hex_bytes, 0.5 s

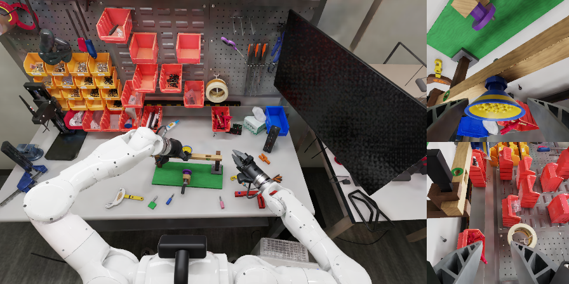R 129 825 591, -62 0 79, 3 -100 2, 31. L -101 843 617, 45 77 45, -71 0 70, 64. Camera 1046, 3 78 62, 100 -3 0

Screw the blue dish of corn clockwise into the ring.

8008008008008008009B47FE7F880080D7F180256B
